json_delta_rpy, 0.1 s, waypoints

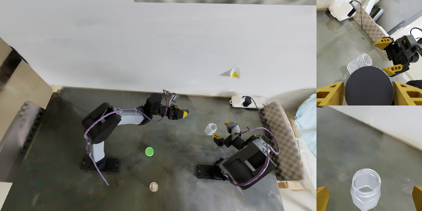R 208 -328 111, 72 60 -35, 66 -75 7, 87. L 273 -120 165, 8 -98 -19, -65 -19 74, 48. Camera -112 -8 930, 48 3 -88, 7 -100 0

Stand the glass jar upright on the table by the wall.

{"right": {"position": {"x": -9.8, "y": -3.2, "z": -7.3}, "rotation": {"roll": 2.9, "pitch": 2.2, "yaw": -1.0}, "grip": 0.95}, "left": {"position": {"x": 0.1, "y": 11.2, "z": 11.5}, "rotation": {"roll": 6.4, "pitch": -11.4, "yaw": -7.4}, "grip": 0.40}}
